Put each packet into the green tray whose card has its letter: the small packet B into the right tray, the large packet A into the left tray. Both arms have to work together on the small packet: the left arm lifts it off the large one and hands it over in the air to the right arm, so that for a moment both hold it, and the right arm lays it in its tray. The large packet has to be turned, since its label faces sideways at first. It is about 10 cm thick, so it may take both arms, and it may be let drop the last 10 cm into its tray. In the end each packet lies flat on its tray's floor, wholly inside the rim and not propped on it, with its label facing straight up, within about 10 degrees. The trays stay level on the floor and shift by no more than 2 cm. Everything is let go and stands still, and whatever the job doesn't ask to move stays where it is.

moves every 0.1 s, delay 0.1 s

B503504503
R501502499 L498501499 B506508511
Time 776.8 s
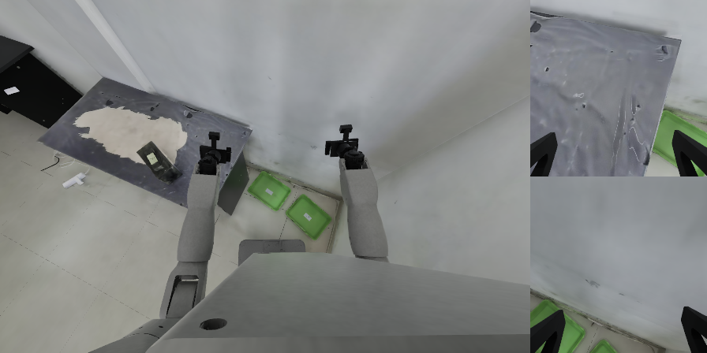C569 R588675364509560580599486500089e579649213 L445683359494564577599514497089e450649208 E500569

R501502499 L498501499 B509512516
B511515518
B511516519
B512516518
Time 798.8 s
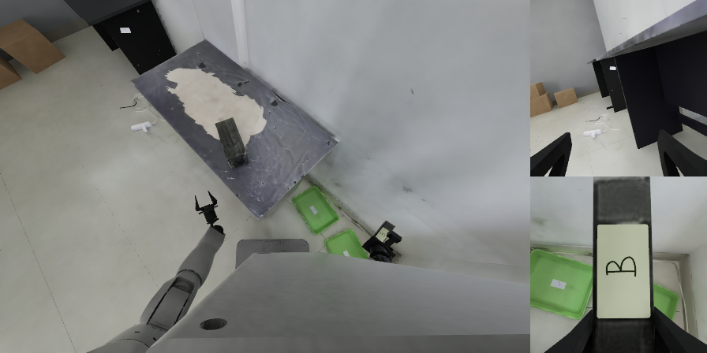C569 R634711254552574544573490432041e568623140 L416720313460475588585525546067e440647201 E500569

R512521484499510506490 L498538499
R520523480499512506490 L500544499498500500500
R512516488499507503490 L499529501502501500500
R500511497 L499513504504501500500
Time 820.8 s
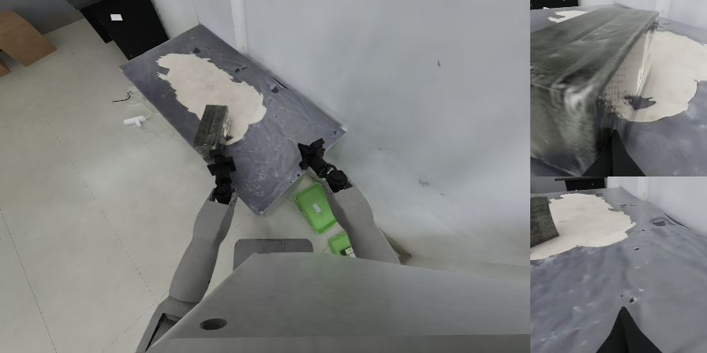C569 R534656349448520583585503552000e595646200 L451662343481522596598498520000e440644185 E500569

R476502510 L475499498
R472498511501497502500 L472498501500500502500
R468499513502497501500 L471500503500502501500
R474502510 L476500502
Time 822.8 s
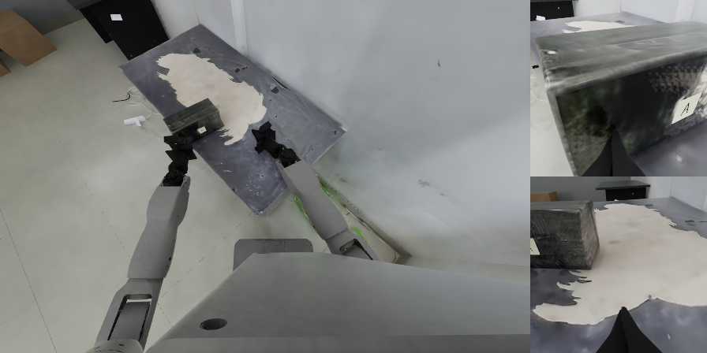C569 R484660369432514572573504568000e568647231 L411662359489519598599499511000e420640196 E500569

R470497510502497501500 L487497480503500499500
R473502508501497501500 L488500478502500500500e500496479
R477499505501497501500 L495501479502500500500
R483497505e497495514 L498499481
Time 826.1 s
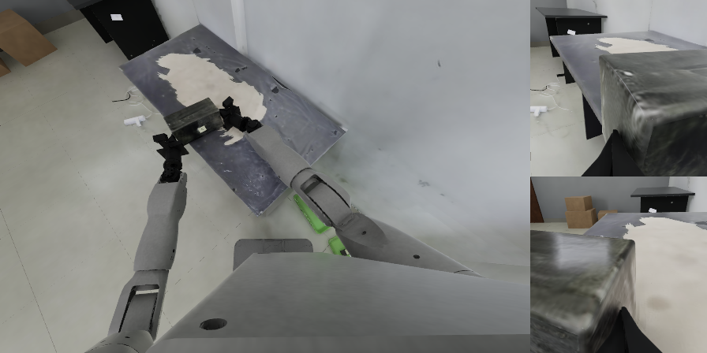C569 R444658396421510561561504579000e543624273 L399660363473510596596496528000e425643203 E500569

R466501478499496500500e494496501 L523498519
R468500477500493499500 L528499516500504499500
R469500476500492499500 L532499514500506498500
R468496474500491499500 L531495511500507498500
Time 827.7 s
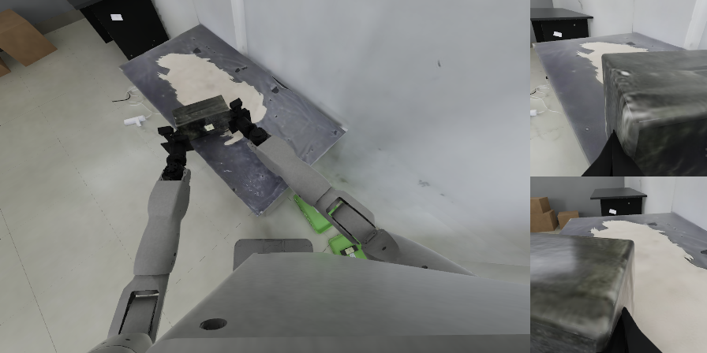C569 R464648384439512578579502561000e567638258 L414650362484512598599498516000e425642199 E500569

R501497454499499502500 L561494492501518498500
R499495456500499502500 L560494493501518498500
R499495456500498502500 L561493492501518498500
R499495457500498502500 L562493491501518498500
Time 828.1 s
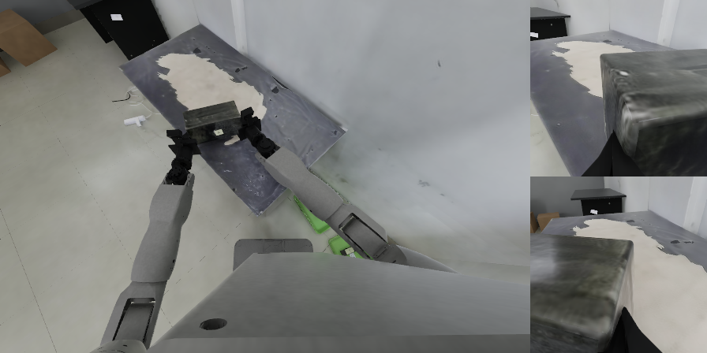C569 R476648376449512585586502551000e576642247 L425649359495512599600498505000e423641196 E500569

R498495458500498502500 L562493490501518498500
R498496458499498502500 L563494489501518498500
R499496457499499502500 L564494488501519498500
R498495459500498502500e506507466 L563494487501519498500
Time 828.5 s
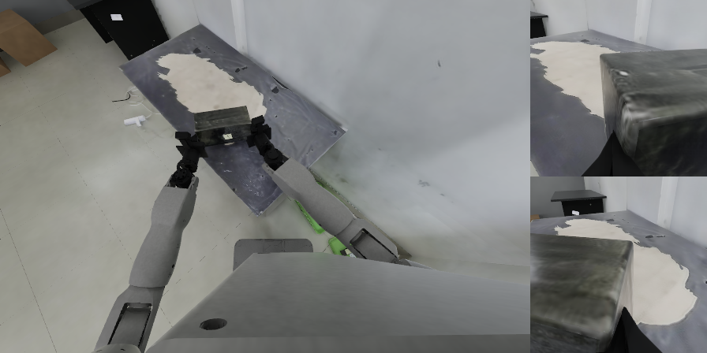C569 R489647367459512591591502541000e582645236 L436649356506513599600498494000e421640194 E500569

R497496460500498503500 L564494486501519498500e504500495
R497496459499498503500 L565493485501519497500e505501496
R496496461499498502500 L564494485501518497500
R497496462499498502500 L565494484501518497500
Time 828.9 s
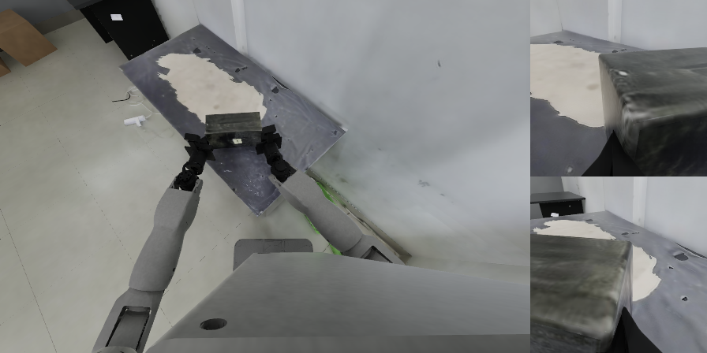C569 R501647359470511595595501530000e587647224 L447648353518513597598499482000e421639192 E500569

R497496461499498503500 L566493483501519497500
R495496463500498503500 L565493482501519497500
R495497464500498503500 L566493481501519497500
R496497464499498503500 L567493480501519497500
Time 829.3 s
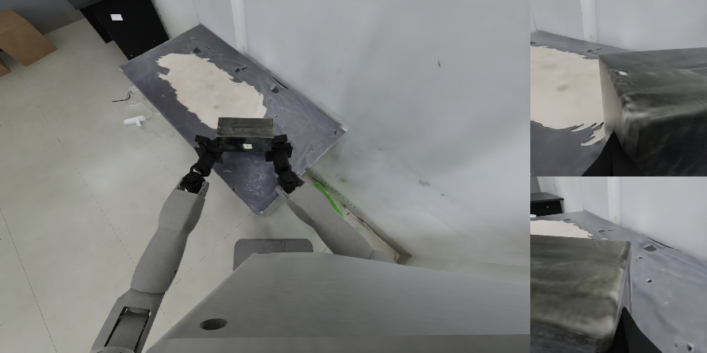C569 R512647350482511598598502518000e591647213 L458649350529513595596499471000e420639192 E500569

R494496466499497503500 L566491481501519497500
R495496467499498503500e500498468 L567490480501520497500
R493495468500497503500e498498469 L566490479501520497500
R491496470500497503500 L563491479501519497500
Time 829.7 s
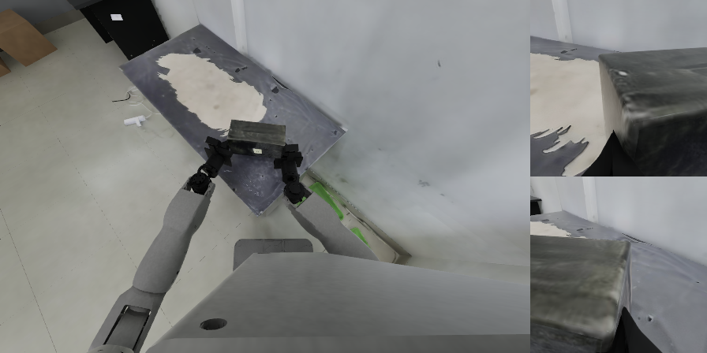C569 R524646342493511599600502506000e594647203 L470648348540513591592499460000e419639193 E500569

R481498477499494503500 L553493480500515497500
R478497482499493502500 L550492481500514497500
R479495483500493503500 L550491481501515496500
R479496482500493503500 L551492480501515496500
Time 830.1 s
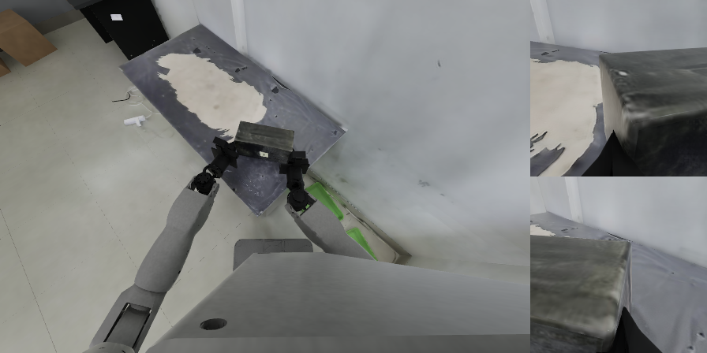C569 R529646337500511599600502500000e595646197 L476648347544513589589499455000e419639194 E500569

R477497484499492503500 L548493480501515496500
R476497486499491502500 L546493480500514496500
R473496488500490503500 L544492481500513496500
R473496489500491503500 L544493481500513496500
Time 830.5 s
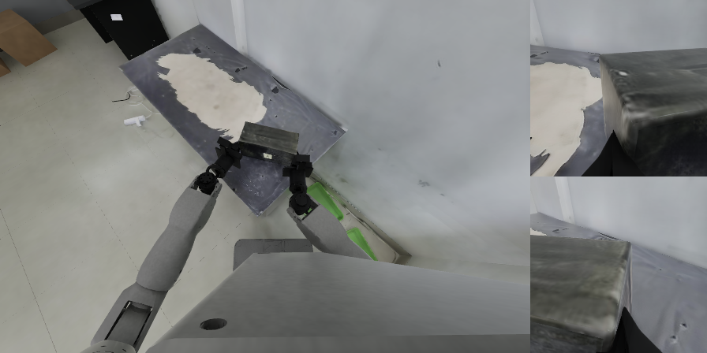C569 R532646334503511599600502497000e596645193 L479648346547513587588499452000e419639195 E500569

R474497489500491503500 L544493480501514497500
R475496488500491502500 L545492480501514497500
R473496489499491502500e491499489 L544493480500513496500e508502499
R471496491499490503500e490500491 L541493480500512496500e509503498
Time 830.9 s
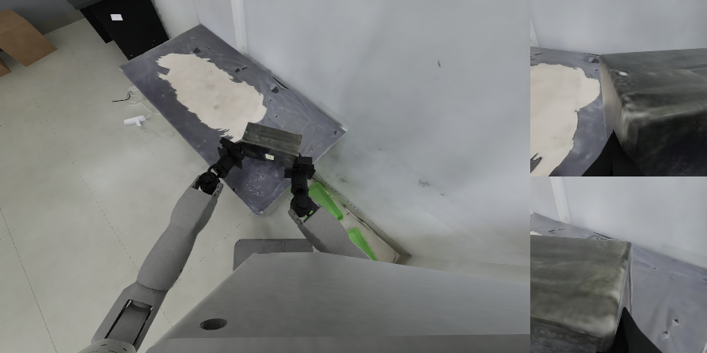C569 R534646332505511599600501495000e596645191 L482647345550513586587500450000e419639196 E500569

R468497493500490503500 L538493481500512496500
R467496494500489503500 L536492482500511496500
R467496494500489503500 L536492482500511496500
R467496494500489503500 L536493482501511496500
R467496494500489503500 L536493482501511496500
R467497494500489503500 L537493482500511496500
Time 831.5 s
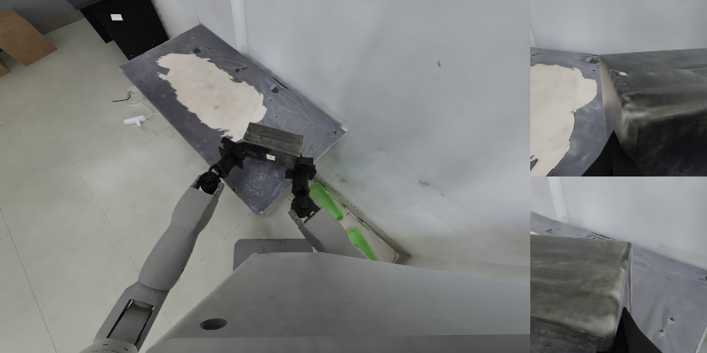C569 R535646332506511599600501494000e595645190 L482647345550513586586500450000e420640196 E500569

R467497494500489503500 L536494481500511496500
R467497494499489503500 L536494481500511496500
R467497494499489503500 L536494482500511496500 B501499494
R467496494500489503500 L536494482500511496500 B501497488
R467497494500489503500 L536494482500511496500 B501495484
R467497494500489503500 L536494481500511496500 B501493482
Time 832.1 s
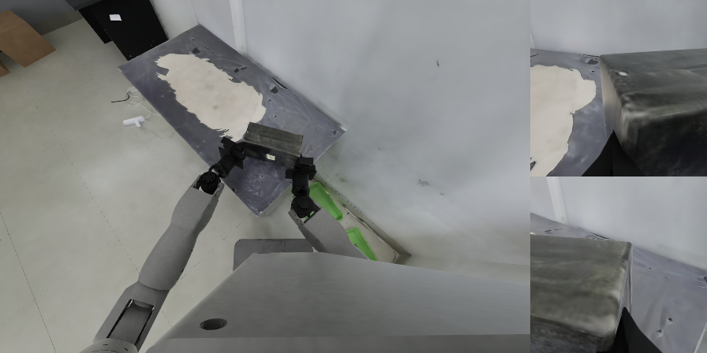C569 R535646332506511599600501494000e595645190 L482647345550513586586500450000e420640196 E500569

R467497494500489503500 L536494481500511496500 B501492481
R467497494499489503500 L536493482500511496500 B500491481
R467497494499489503500 L536493482500511496500 B500491481
R467496494500489503500 L536494482500511496500 B500491482
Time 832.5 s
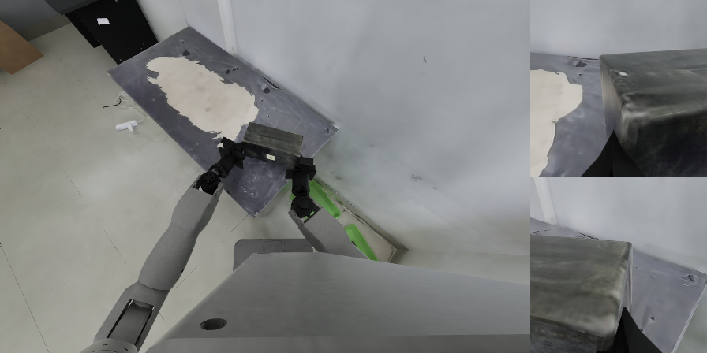C569 R535646332506511599600502494000e595645190 L482647345550513586586500450000e420640196 E500569

R467496494500489503500 L536494481500511496500 B501491482
R467496494500489503500 L537493481500511496500 B501492482
R467497494500489503500 L536493482500511496500 B501492482
R467497494500489503500 L536493482500511496500 B501492481
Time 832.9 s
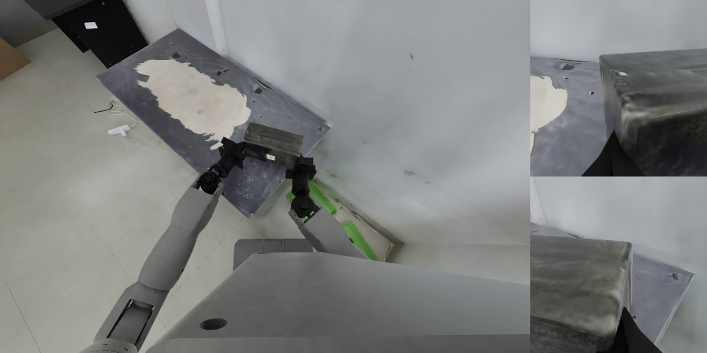C569 R535646332506511599600502494000e595645190 L482647345550513586586500450000e420640196 E500569

R467497494500489503500 L536494481500511496500 B501491481
R467497494500489503500 L536494481500511496500 B501491481
R467497494500489503500 L536493482500511496500 B501491481
R467496494500489503500 L536493482500511496500 B501491482
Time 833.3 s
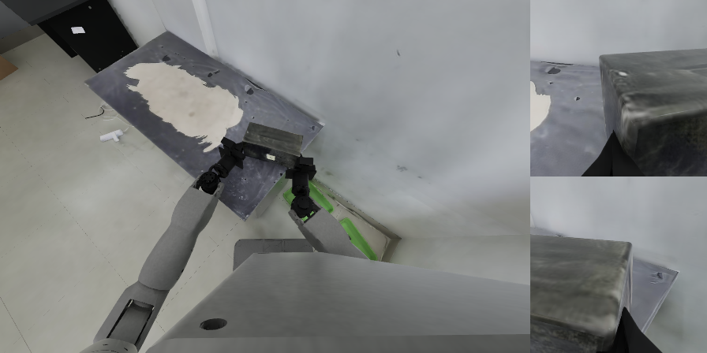C569 R535646332506511599600502494000e595645190 L482647345550513586586500450000e420640196 E500569

R467497494499489503500 L536494482500511496500 B501492482
R467497494499489503500 L536494481500511496500 B501492482
R467496494500489503500 L536493482500511496500 B500492482
R467496494500489503500 L536493482500511496500 B500491481
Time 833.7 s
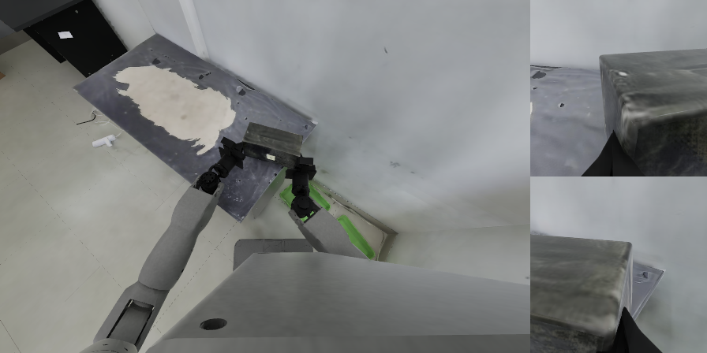C569 R535646332506511599600502494000e595645190 L482647345550513586586500450000e420640196 E500569

R467496494500489503500 L536494482500511496500 B501491481
R467496494500489503500 L536494481500511496500 B501491481
R467496494500489503500 L536493482500511496500 B501491482
R467496494500489503500 L536493482500511496500 B501492482
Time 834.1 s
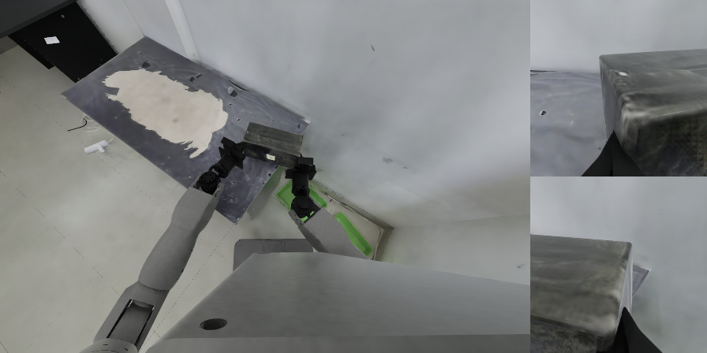C569 R535646332506511599600502494000e595645190 L482647345550513586586500450000e420640196 E500569

R467497494500489503500 L536494481500511496500 B501492482
R467497494500489503500 L536493482500511496500 B501492482
R467497494500489503500 L536493482500511496500 B501491481
R467497494499489503500 L536493482500511496500 B501491481
